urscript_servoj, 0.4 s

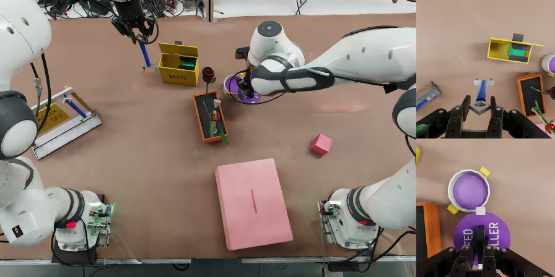R joints 27 18 11 -118 -7 137 31, 466 -158 135, 2 1 -100, 23 -97 0, 12. L joints -61 13 38 -94 -10 102 -20, 537 254 356, -6 0 -100, -2 -100 0, 35. Camera -77 22 1045, 34 0 -94, -1 -100 0
servoj([0.4653, 0.3175, 0.1973, -2.0584, -0.1164, 2.3975, 0.5396]) # right
rq_move(218) # right
servoj([-1.0676, 0.2203, 0.6595, -1.6482, -0.1684, 1.7755, -0.3533]) # left
rq_move(149) # left

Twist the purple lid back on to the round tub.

servoj([0.5103, 0.5321, 0.1796, -1.8126, -0.1416, 2.3432, 0.5920]) # right
rq_move(255) # right
servoj([-1.1003, -0.0256, 0.6727, -1.9210, -0.0453, 1.8588, -0.4353]) # left
rq_move(255) # left
